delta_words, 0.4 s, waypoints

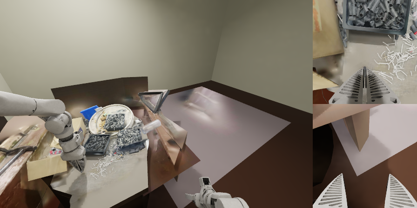R 242 850 391, -2 87 50, 100 2 0, 119. L -419 664 441, -1 100 0, 99 0 10, 6. Base. Camera 698, 0 49 87, 100 0 0

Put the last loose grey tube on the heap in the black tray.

R right 0 L right 1 up 5 tipaway 0 close 2 B500500500
